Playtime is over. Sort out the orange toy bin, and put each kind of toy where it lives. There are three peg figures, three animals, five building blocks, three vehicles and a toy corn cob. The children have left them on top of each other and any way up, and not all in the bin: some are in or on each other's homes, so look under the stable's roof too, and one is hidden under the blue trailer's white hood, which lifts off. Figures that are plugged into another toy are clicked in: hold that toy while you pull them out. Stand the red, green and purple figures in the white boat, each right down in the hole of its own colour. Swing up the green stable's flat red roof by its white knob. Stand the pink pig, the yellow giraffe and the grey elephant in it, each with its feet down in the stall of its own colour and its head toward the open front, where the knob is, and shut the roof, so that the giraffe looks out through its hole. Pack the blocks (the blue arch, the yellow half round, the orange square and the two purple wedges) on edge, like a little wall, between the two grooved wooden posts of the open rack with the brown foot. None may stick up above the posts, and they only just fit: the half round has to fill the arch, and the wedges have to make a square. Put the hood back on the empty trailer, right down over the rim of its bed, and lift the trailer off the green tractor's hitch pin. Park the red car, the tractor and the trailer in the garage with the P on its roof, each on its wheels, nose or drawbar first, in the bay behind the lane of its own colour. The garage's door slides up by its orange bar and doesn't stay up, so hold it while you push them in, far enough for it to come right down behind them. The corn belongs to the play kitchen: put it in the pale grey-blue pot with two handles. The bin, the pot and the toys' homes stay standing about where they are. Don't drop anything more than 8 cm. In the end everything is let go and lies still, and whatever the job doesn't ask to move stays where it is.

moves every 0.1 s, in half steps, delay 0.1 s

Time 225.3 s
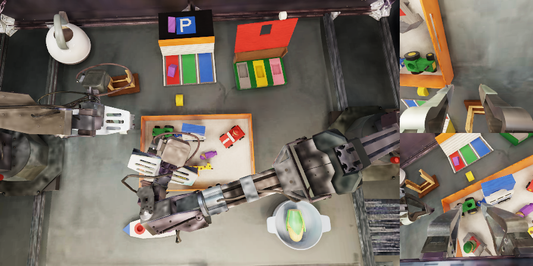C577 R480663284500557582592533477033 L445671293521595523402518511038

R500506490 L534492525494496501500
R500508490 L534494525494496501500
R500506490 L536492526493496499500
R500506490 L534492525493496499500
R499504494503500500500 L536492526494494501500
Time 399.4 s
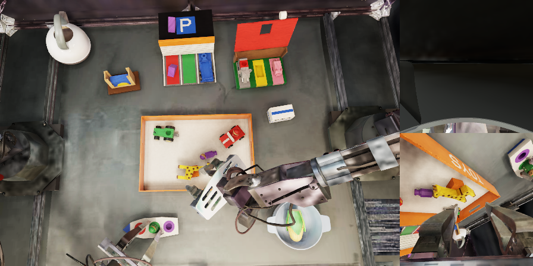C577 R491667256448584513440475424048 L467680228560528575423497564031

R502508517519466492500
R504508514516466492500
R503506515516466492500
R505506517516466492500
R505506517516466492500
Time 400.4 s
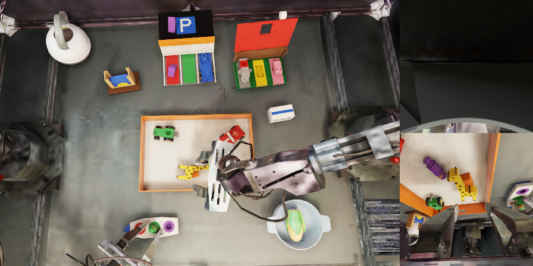C577 R492669259450586510486503401048 L467680228560528575423497564031

R503504505
R503504505
R503504505
R502504507
R502502504
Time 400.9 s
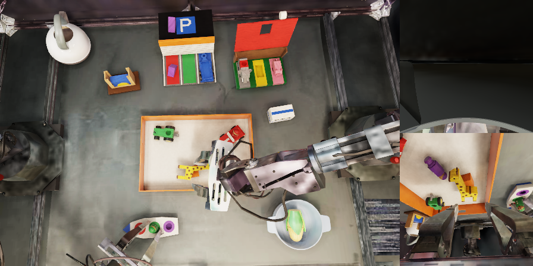C577 R493669259450586510487504401048 L467680228560528575423497564031

hold
hold
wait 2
R499506502
R498512503
R491526505
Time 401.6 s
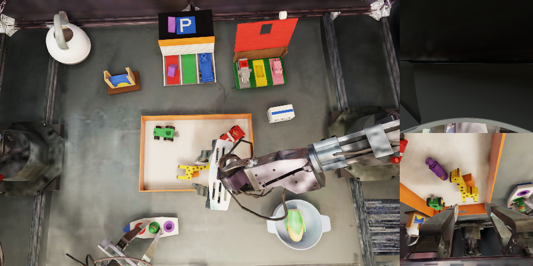C577 R493669259450586509487503401048 L467680228560528575423497564031

R483534505
R485536503
R483532502
R484528500
R484526500
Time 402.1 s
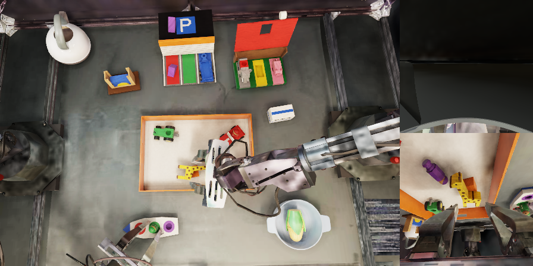C577 R491674260450586509488504401048 L467680228560528575423497564031

R486524502
R487518500
R487518500
R484518500
R484516500
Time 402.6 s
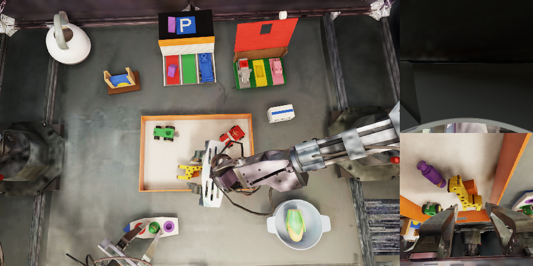C577 R489677260450586509488504401048 L467680228560528575423497564031

R489514501
R493510499
R496508499
R496508499
R496508499
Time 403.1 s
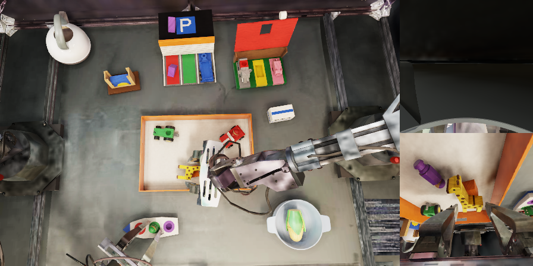C577 R488678260450586509487504401048 L467680228560528575423497564031

R496504499
R496502499500500500478
R500502500500500500478
R500502500500500500487
R500500500500500500491
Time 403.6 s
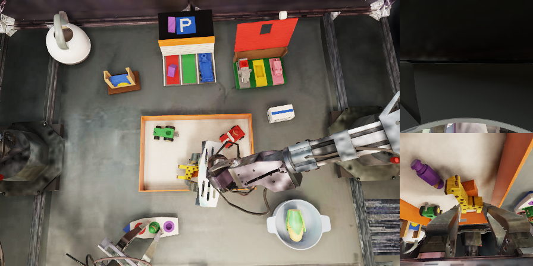C577 R487679260450586510487503401036 L467680228560528575423497564031

R502502501498500499491
R502502501498500499491
hold
hold
hold
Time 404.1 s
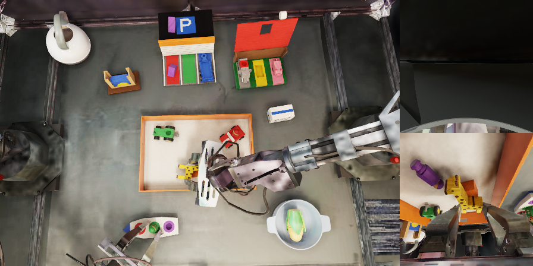C577 R487679260450586509487503401036 L467680228560528575423497564031

hold
R496494499
R493488499
R495472503497504498490
R498458509495506493490
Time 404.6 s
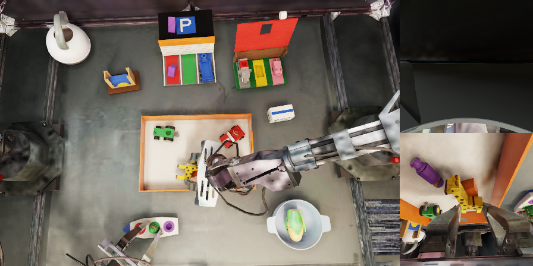C577 R487678260451587509487503401036 L467680228560528575423497564031

R513444513487512487490
R524432514480518484490
R537434514473522479490
R544438512473524476490
R550442511472524475490
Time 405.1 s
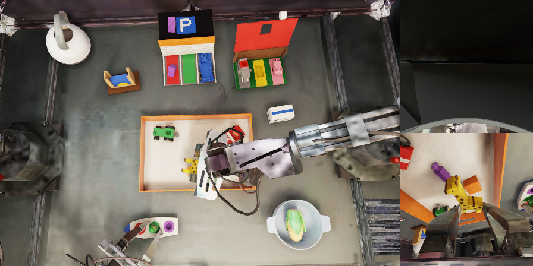C577 R492670264466594503476495403036 L467680228560528575423497564031

R551444513472522475490
R553450511472522475490
R553452511473524476490
R554458510473522476490
R555464508472522475490
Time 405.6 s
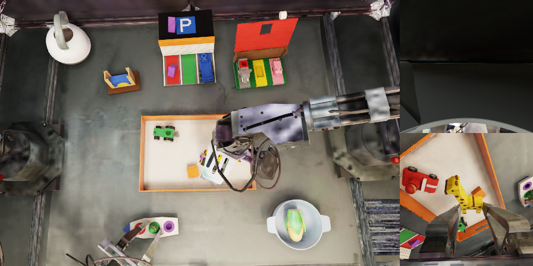C577 R504662268486598488456484412036 L467680228560528575423497564031

R557472509473524473490
R559478509473524473490
R565486508471524472490
R569492509472524470490
R569498509472524470490
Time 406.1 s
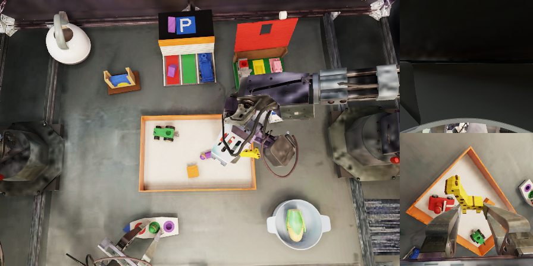C577 R516659271503595470438478425036 L467680228560528575423497564031

R572504506472524470490
R567510505472524470490
R565514505472524470490
R563520504471524469490
R563526504471524469490
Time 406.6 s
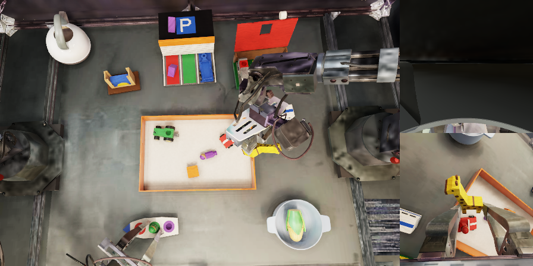C577 R529661275515586451421480441036 L467680228560528575423497564031

R564536503471524466490
R566538501471522466490
R563542501469522468490
R560540502471522469490
R542528498480516477490
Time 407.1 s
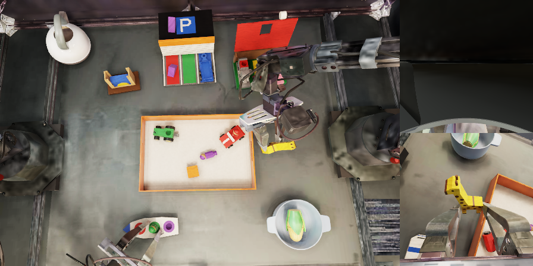C577 R541669278522570432409489460036 L467680228560528575423497564031

R538524494482512481490
R535522495484510482490
R534522496484510482490
R531518496484510485490
R525510494487506487490
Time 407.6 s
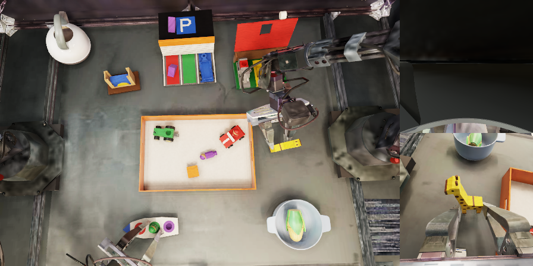C577 R547675279522560423405496470036 L467680228560528575423497564031

R522508492489506488490
R522506492490504490490
R522508492489506491490
R522508492489506491490
R519506492490504490490
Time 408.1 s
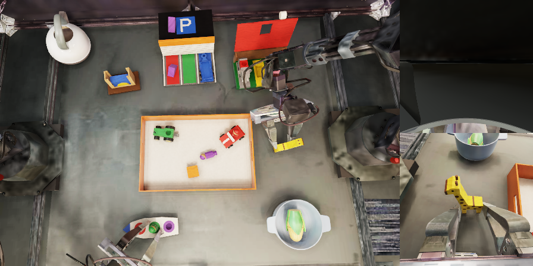C577 R550678280522554419403500474036 L467680228560528575423497564031

R512502492493502492490
R509498489494502495490
R506496489494500495490
R507496491494500495490
R507496491494500495490
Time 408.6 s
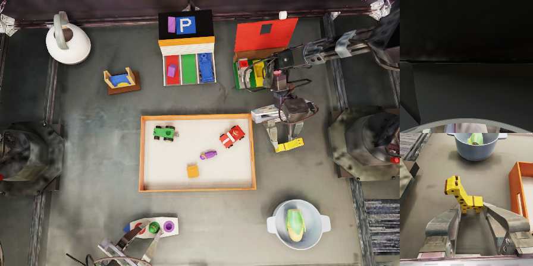C577 R551679280522552418403501475036 L467680228560528575423497564031

R507496491
R506496492
R506496492
R505498494
R504500495
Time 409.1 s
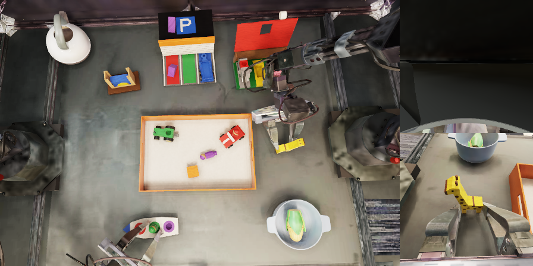C577 R551678279522551417403502476036 L467680228560528575423497564031

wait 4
R502502501
R504506501
R504510501
R504514501502498501490
R500512500
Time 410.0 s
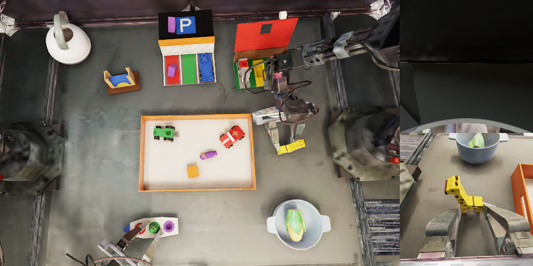C577 R552679279523550416403503476036 L467680228560528575423497564031

R496510502
R496506502
R496506502
R497506500
R496506502
R496506502503498502514
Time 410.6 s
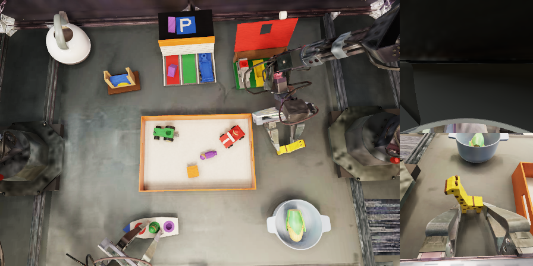C577 R552680279522549416403503476036 L467680228560528575423497564031

R496506502503498502515
R496504502502498501511
hold
hold
hold
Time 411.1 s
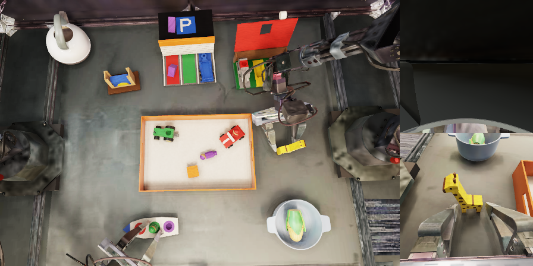C577 R552681279523550416403503475049 L467680228560528575423497564031

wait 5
R498496503
R495494509
R493484525
R493474538
R495452542504512498500
